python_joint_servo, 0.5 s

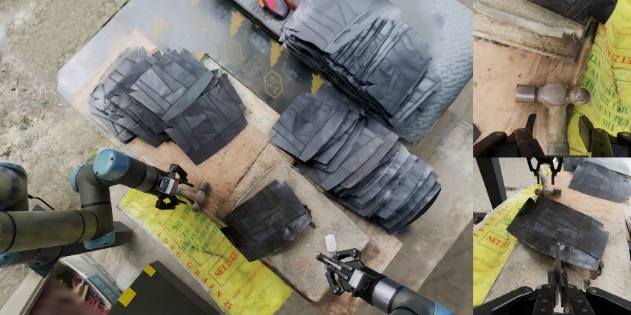R joints 54 -86 120 -94 -57 39, 431 -348 143, -1 69 -72, 99 9 7, 8. L joints 43 -71 143 -192 -104 -155, 369 88 29, 14 -51 -85, -97 -25 0, 52. Camera 377 -98 1136, 16 10 -98, 55 -84 0
right.servo_j([0.950, -1.510, 2.093, -1.643, -0.988, 0.678])
right.gripper.move(0.008)
left.servo_j([0.753, -1.233, 2.500, -3.353, -1.824, -2.701])
left.gripper.move(0.052)

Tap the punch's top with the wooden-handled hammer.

right.gripper.move(0.000)
left.servo_j([0.753, -1.198, 2.502, -3.388, -1.824, -2.701])
left.gripper.move(0.009)
